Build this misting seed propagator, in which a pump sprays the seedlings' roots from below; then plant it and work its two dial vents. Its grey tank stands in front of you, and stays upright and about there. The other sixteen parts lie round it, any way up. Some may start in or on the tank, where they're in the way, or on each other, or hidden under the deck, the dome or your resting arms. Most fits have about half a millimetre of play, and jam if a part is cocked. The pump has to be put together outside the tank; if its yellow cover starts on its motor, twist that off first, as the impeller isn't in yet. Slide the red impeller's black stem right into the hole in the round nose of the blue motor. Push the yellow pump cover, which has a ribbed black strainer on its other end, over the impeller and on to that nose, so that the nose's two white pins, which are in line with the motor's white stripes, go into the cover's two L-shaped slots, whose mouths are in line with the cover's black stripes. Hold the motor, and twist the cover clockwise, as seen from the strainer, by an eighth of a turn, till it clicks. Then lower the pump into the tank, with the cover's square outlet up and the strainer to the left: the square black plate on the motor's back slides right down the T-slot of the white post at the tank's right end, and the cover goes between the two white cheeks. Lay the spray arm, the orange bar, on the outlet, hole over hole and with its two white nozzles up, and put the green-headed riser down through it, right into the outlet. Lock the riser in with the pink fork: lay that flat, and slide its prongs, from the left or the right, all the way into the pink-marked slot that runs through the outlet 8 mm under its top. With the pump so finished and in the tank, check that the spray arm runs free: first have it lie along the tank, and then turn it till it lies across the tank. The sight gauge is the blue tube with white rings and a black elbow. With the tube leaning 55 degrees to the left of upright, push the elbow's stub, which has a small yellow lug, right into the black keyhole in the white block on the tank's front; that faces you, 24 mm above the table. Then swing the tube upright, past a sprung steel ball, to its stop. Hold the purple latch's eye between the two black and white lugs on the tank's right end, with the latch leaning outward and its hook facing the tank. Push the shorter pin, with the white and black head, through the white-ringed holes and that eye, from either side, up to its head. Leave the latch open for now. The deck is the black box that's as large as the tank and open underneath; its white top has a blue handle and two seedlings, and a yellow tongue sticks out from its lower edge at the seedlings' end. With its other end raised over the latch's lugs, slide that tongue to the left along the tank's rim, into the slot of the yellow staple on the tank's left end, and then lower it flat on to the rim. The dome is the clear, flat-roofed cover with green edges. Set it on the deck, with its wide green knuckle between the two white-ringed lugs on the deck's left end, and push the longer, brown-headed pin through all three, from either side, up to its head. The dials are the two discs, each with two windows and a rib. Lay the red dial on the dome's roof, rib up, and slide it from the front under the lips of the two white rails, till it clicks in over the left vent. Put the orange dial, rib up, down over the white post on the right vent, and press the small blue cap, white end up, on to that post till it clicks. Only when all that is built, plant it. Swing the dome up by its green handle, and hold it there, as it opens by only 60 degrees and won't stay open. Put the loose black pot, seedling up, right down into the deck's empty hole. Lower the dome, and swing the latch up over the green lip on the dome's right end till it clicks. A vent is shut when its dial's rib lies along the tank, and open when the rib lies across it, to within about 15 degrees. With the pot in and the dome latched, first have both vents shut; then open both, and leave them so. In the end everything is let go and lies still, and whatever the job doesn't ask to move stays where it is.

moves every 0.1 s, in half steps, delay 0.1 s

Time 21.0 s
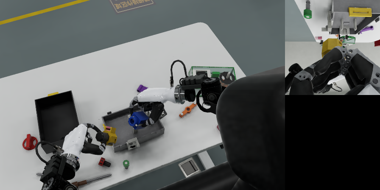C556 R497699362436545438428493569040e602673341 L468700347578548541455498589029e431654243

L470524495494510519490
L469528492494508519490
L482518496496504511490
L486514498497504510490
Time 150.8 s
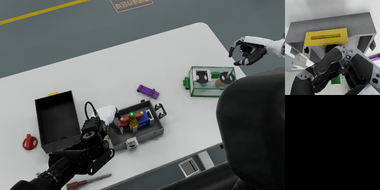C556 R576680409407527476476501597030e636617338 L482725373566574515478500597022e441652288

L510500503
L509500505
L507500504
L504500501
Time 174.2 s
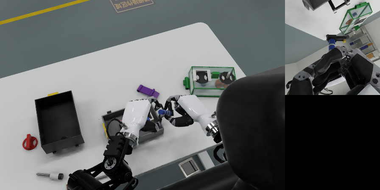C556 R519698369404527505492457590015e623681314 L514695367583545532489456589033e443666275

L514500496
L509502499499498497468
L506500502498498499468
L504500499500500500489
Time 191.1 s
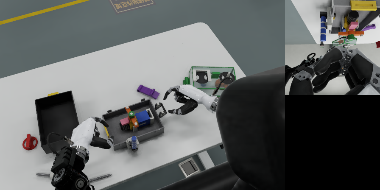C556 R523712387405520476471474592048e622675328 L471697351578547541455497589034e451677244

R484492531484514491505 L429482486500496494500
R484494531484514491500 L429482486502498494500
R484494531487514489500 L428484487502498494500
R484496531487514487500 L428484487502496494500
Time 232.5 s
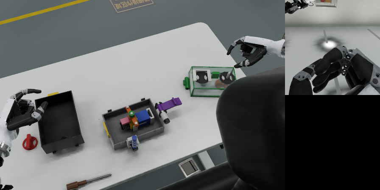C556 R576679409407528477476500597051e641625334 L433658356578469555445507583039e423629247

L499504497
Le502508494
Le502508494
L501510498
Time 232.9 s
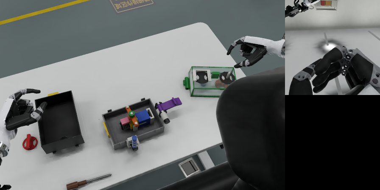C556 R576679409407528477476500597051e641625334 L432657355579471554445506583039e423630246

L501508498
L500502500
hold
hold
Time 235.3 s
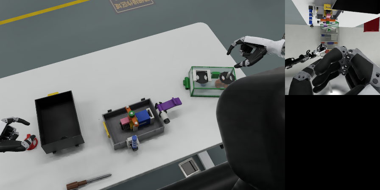C556 R576679409407528477476500597051e641625334 L421680343581528551447501585039e424624242

hold
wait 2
L499522504498504514500
L499546508493506529500
L506554513491506533477
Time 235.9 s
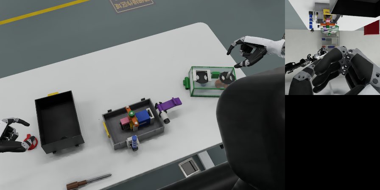C556 R576679409407528477476500597051e641625334 L419685343579538549449497586039e423625244

L510552514493508534477
L510552514493508534489
L510554516493508534500
L510552516494508532500
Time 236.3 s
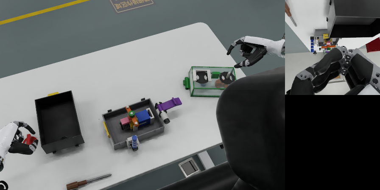C556 R576679409407528477476500597051e641625334 L420695345569558543454490588020e423628247

L512554516492508531500
L510548514493508529500
L512540514496506526500
L509532511496504520500
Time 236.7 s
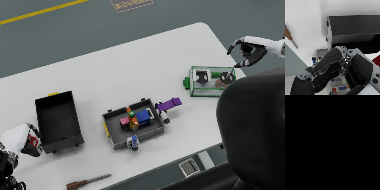C556 R576679409407528477476500597051e641625334 L420705347555575536461485591020e423631252

L510518507497504510500
L506514506499504508500
L503516505499502510500
L505518504497502510500
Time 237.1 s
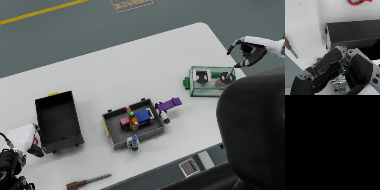C556 R576679409407528477476500597051e641625334 L421710348548581533465483592020e423633255

L504514506498502508500
L504512506498502506500
L503510503500502506500
L503510503500502506500
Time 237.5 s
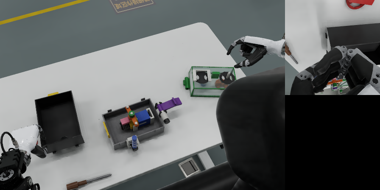C556 R576679409407528477476500597051e641625334 L421713349544584532467482593020e424635256

L503512503498502506500
L504510501
L501504503
hold
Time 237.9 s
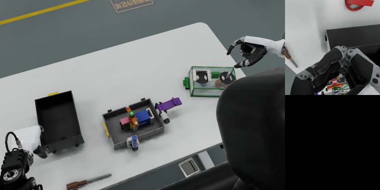C556 R576679409407528477476500597051e641625334 L421714349542586530468482593020e424636257

hold
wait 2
L506512502
L508522502
L508526502
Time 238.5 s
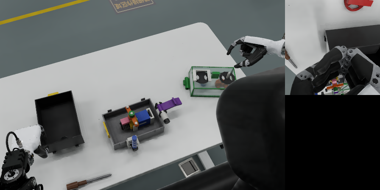C556 R576679409407528477476500597051e641625334 L422716350542586531469482593020e424637258

L504524501
L504518501
L504512499
L504510499
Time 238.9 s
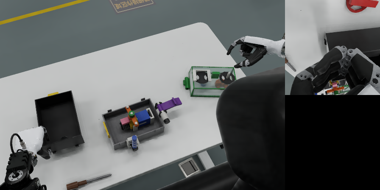C556 R576679409407528477476500597051e641625334 L422719351542586531469482593020e425639260

L503512499
L503514499
L503514499
L503510499499500502481
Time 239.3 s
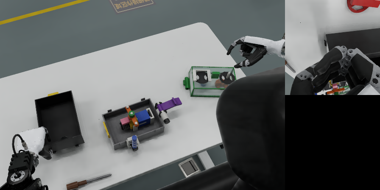C556 R576679409407528477476500597051e641625334 L423721351542586531469482593020e425640260

L504506499499500502481
L502502501
hold
hold
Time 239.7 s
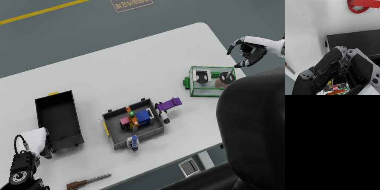C556 R576679409407528477476500597051e641625334 L423722351541586531469482593003e425641260

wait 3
L504500495500498500500
L506498489500496500500
L510498474500492500500
L510498463500486500500
L512498456500484500500
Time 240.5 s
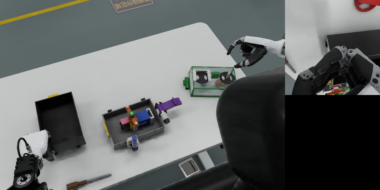C556 R576679409407528477476500597051e641625334 L426722347539586533463482591003e425640258

L513498452500486500500
L515498448500486500500
L513496445500486500500
L515496448500488500500
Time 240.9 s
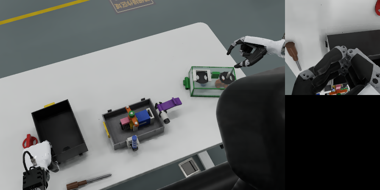C556 R576679409407528477476500597051e641625334 L429722337536586536454482587003e424639253

L513498454500490500500
L507498473502494501500e503508472
L504496476502494501500e503510470
L506502468500494500500
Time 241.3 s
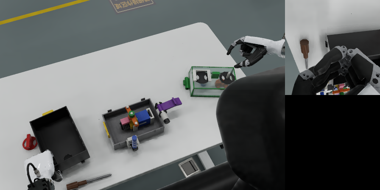C556 R576679409407528477476500597051e641625334 L432721331534586539450481585003e424639249

L506504468498494499500
L504496480
L500496487
L499498491500498500500e505512477
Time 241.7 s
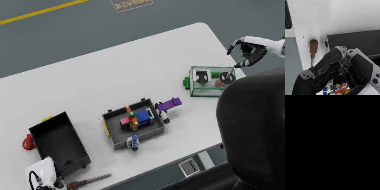C556 R576679409407528477476500597051e641625334 L434722326533586539448482584004e425639245

L499498489e507516473
L507508479498496499500
L506508481
L503502490
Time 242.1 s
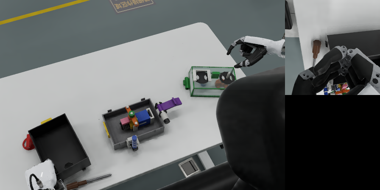C556 R576679409407528477476500597051e641625334 L434722324532586539447482583004e426641242

L501502490
L501502492e509514480
L499500496e508514482
L502504492
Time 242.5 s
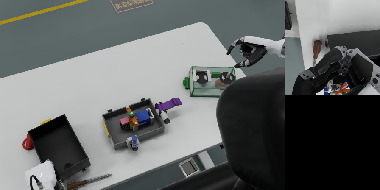C556 R576679409407528477476500597051e641625334 L434721324532586540447482583004e426642240

L503502497
hold
hold
hold
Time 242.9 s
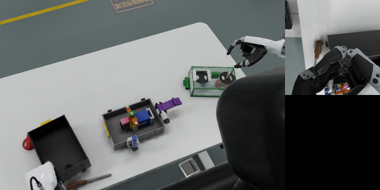C556 R576679409407528477476500597051e641625334 L434722323532586539447482583004e427643239

L498500499500500500528
L499500497500500500528
L498498499500500500518
L496498501500500500505
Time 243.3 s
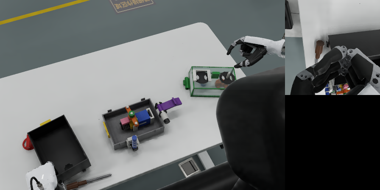C556 R576679409407528477476500597051e641625334 L434722323533586539447482583023e427642239

L496458501
L496418501
L495436503e500468475
L495480496e504496482
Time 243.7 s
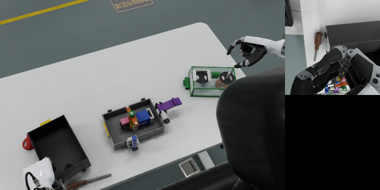C556 R576679409407528477476500597051e641625334 L433710325532586541447481583023e426637237

L502512486
L503504497
hold
hold
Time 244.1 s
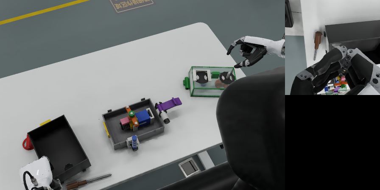C556 R576679409407528477476500597051e641625334 L434712323532586539447482583023e426637236

L496494511498490487500
L488488524496482473500
L483480534497480470500
L479480533497480470500
L479480531499480470500
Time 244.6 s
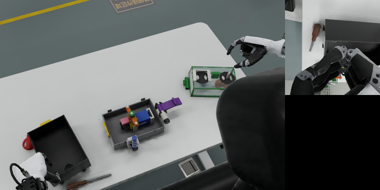C556 R576679409407528477476500597051e641625334 L432710328545579542433499574023e426637238

L479482531498478472500
L481484532497478472500
L483482532497478470500
L481482532499478470500
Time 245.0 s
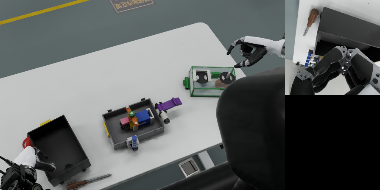C556 R576679409407528477476500597051e641625334 L429707333554570547425515564023e425637240

L482484530498476472500
L483486528497476472500e495490530
L484486529497476472500e493484534
L476474534500474475500
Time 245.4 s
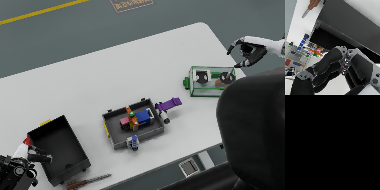C556 R576679409407528477476500597051e641625334 L426705338560557556420537547023e424637246

L479478531500474475500
L486488523498474474500
L484486522498474474500
L484486518500474475500
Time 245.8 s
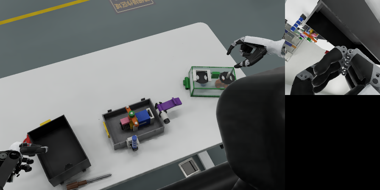C556 R576679409407528477476500597051e641625334 L424704341559548565422553533023e423634250

L484488516499472477500
L488496511497472476500
L489490515499472477500
L489492513498472474500
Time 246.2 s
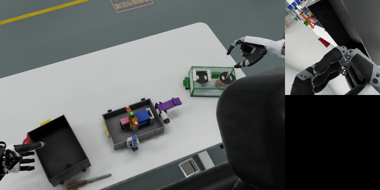C556 R576679409407528477476500597051e641625334 L422703343552537577430570514023e423630255

L487494513498472474500
L486490517499472477500
L489494513499472477500
L489494513501470477500
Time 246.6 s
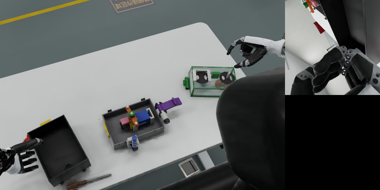C556 R576679409407528477476500597051e641625334 L420703345542530586443582499023e423628258

L489498509499470479500
L492502506497470478500
L490496511499470477500
L491496510501470477500
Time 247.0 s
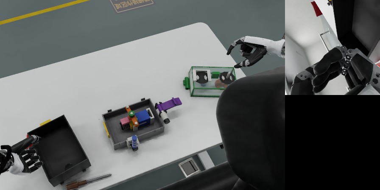C556 R576679409407528477476500597051e641625334 L419703346526525593461591487023e423628259

L489498509500468479500
L492504506500468479500
L493506502500468479500e499496502
L491506501499468479500e501494504
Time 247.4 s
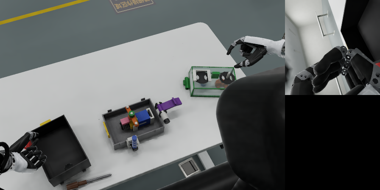C556 R576679409407528477476500597051e641625334 L418704348508522597480596480023e423629259

L489494509500470479500
L489496509502470480500
L493506502499468477500
L493506502499468477500
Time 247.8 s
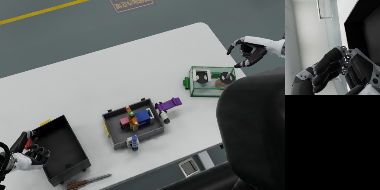C556 R576679409407528477476500597052e641625334 L416702350491521597498598479023e423629259

L493506502499470477500
L493508502498472474500e500500506
L493508502498472474500e501498509
L490494511502472475500
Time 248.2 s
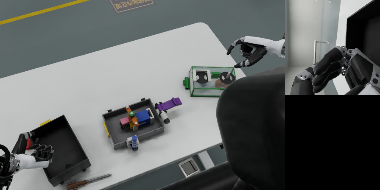C556 R576679409407528477476500597052e641625334 L415704350472526593524595481023e423631259

L493496510502472473500
L491506503500474473500
L493508502500474473500
L493506502501474471500
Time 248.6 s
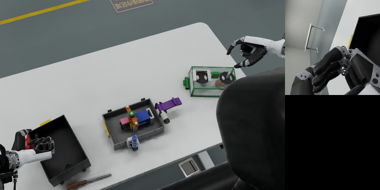C556 R576679409407528477476500597052e641625334 L413703353460531586545589490023e424632260

L493508502503476472500e502504507
L494510498503476470500e501504504
L495502503507478471500
L497506497504488482500
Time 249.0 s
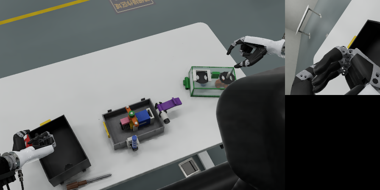C556 R576679409407528477476500597052e641625334 L412703353453537580565576502023e424634260

L498510493
hold
hold
L499506496502490488500
L501512492504480474500
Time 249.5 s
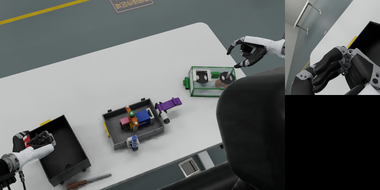C556 R576679409407528477476500597052e641625334 L412704353452539579569572506023e424636259

L500520485503478470500
L502524482503478470500
L502522482506476468500
L502522482506476468500
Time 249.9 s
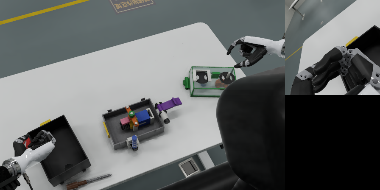C556 R576679409407528477476500597052e641625334 L412707350449547572581555521023e425639256

L506524481505478470500
L506524481505478470500
L506522483505480472500
L505520485505482477500
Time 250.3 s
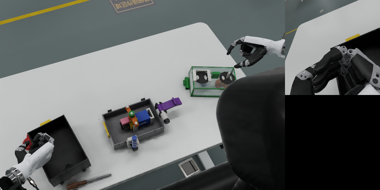C556 R576679409407528477476500597052e641625334 L412710348449554567586538535023e425643253

L504514487506484481500e510530476
L505510491501492490500e509526478
L507522483499494491500
L506516489502490488500
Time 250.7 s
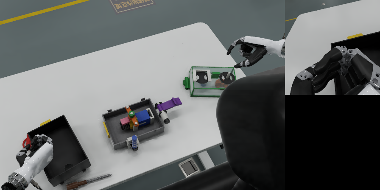C556 R576679409407528477476500597052e641625334 L413712346449557564585526545023e427648249

L505512491505488485500
L505512491504488487500e513528479
L502510492503492490500e513528479
L508518488497498495500
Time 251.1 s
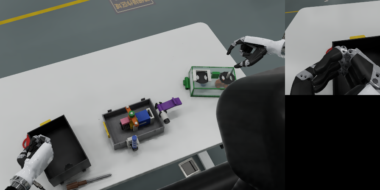C556 R576679409407528477476500597052e641625334 L413713345449559562584518552023e428650247

L504510495
hold
hold
hold
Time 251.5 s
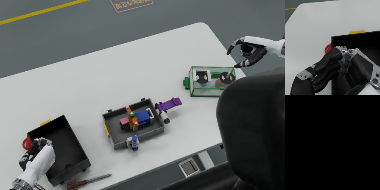C556 R576679409407528477476500597052e641625334 L413715344449560562584517552023e429652246

L501510496
L502520492
L503526490
L502522492e514524494
L502516494e513524492
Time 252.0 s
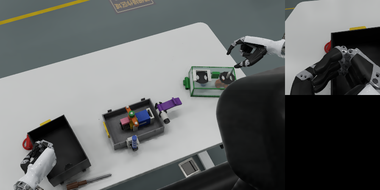C556 R576679409407528477476500597052e641625334 L413717344449559562583517552023e430654246

L505518491
L504514493
L501510496
L501512496
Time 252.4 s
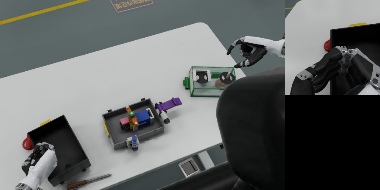C556 R576679409407528477476500597052e641625334 L414720342449560562584517552024e432657246

L501512496
L501510498500500500474
L501508498500500500474
L500504500500500500494
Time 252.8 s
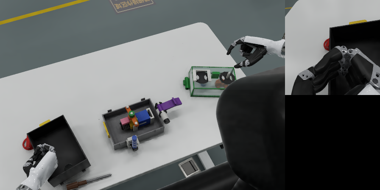C556 R576679409407528477476500597052e641625334 L414721342449560562583517553003e432658246

L503506499
L503506499
L503504499
L503504499
L503506499
L501506498
L501506498
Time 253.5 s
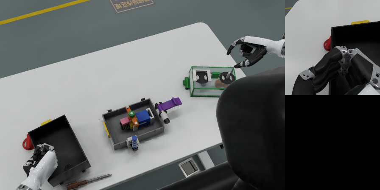C556 R576679409407528477476500597052e641625334 L414721342449560562583516553003e432658246

L503504499
L503504499
L501506496
L501506496
